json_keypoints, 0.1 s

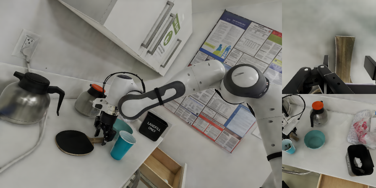R 603 195 22, 1 -22 -98, -98 -19 3, 63. Camera 62 665 425, 70 -70 -14, -54 -65 53
{"arm": {"points": [601.2, 221.1, 138.7, 643.4, 203.1, 20.3, 562.1, 187.1, 22.7]}}

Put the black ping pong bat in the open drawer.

{"arm": {"points": [601.6, 222.5, 137.0, 644.1, 204.6, 19.5, 567.3, 190.8, 19.7]}}
